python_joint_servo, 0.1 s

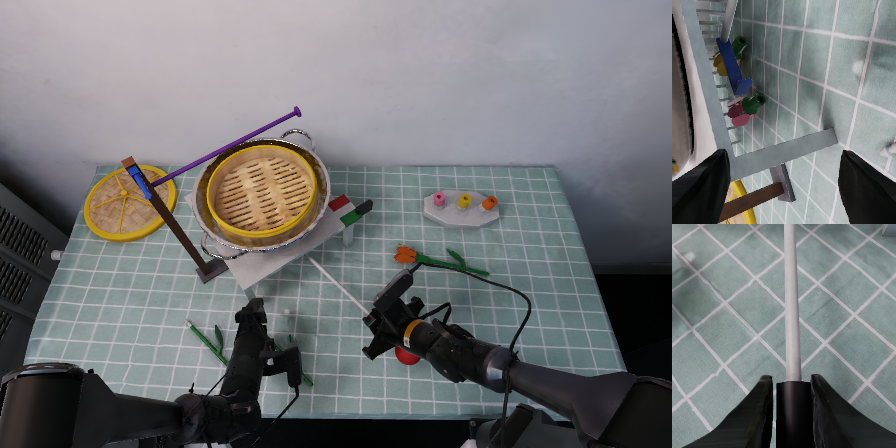R joints 45 80 -22 0 -5 -1, 216 -84 72, 45 45 -77, 70 -71 -1, 18. L joints -81 87 -20 79 56 -59, 208 137 95, 83 2 -56, -56 -3 -83, 59. Camera -17 -15 849, 50 1 -87, 1 -100 0
right.servo_j([0.786, 1.394, -0.376, 0.004, -0.087, -0.010])
right.gripper.move(0.018)
left.servo_j([-1.405, 1.519, -0.352, 1.386, 0.979, -1.036])
left.gripper.move(0.059)

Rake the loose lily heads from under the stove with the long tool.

right.servo_j([0.789, 1.452, -0.423, 0.001, -0.105, -0.005])
right.gripper.move(0.000)
left.gripper.move(0.060)
